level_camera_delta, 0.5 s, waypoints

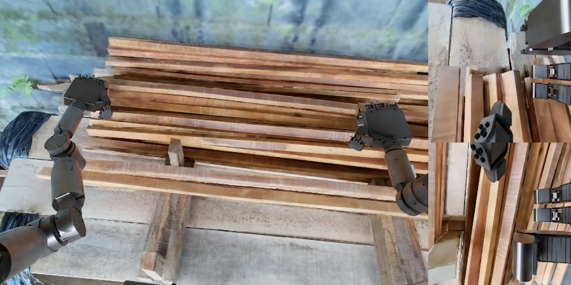R 451 816 513, -1 99 14, -53 11 -84, 60, tips -59 -58 142, -75 -126 141, -51 -146 140, -6 -90 63. L -398 894 668, -2 99 -11, -35 10 93, 46, tips -57 83 128, -64 135 124, -42 160 129, -11 105 33. Camera 1041, 0 86 51, 100 0 0

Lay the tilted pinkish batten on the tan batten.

R500500500500500500502t500500500i500501500r500500501 L501520502501499500493t500504497i503493497m503492498r500500500
